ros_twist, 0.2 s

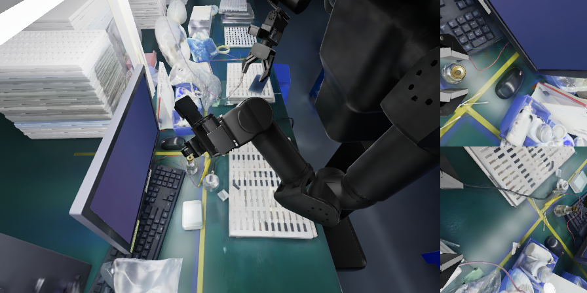R 188 -308 203, 38 37 -85, 71 -71 0, 81. L 425 10 146, 44 -43 -79, -71 -70 -2, 39. Camera 334 431 681, -1 -62 -78, -100 3 -1

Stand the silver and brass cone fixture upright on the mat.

right_twist: {linear: {x: 0.000, y: 0.000, z: 0.000}, angular: {x: 0.00, y: 0.00, z: 0.00}}
right_gripper: {position: 0.081}
left_twist: {linear: {x: -0.011, y: 0.002, z: -0.036}, angular: {x: -0.12, y: -0.09, z: 0.32}}
left_gripper: {position: 0.042}
